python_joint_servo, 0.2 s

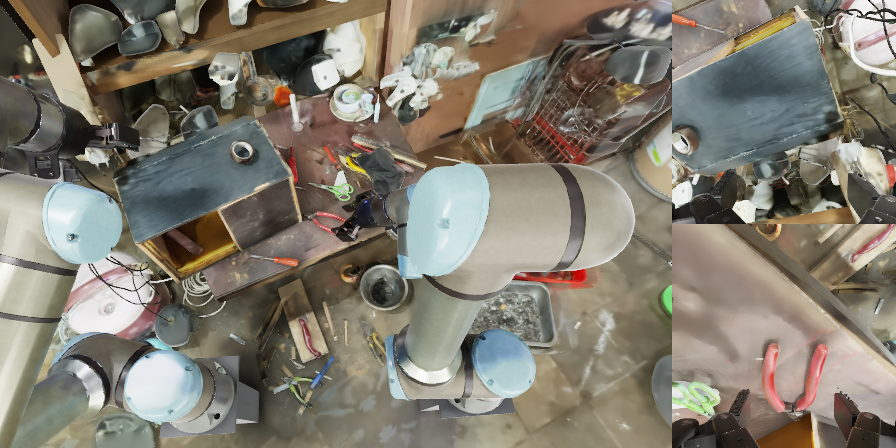R joints 87 -78 148 -181 -55 -57, 402 -38 43, 31 56 -77, -88 48 -1, 70. L joints 72 -128 112 -103 -82 -16, 367 366 419, 49 0 -87, -1 100 -1, 88. Camera -103 -9 954, 48 -2 -88, -6 -100 -2
right.servo_j([1.513, -1.362, 2.591, -3.163, -0.959, -0.998])
right.gripper.move(0.070)
left.servo_j([1.256, -2.229, 1.959, -1.799, -1.428, -0.277])
left.gripper.move(0.088)

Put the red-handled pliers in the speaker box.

right.servo_j([1.512, -1.304, 2.596, -3.223, -0.958, -1.000])
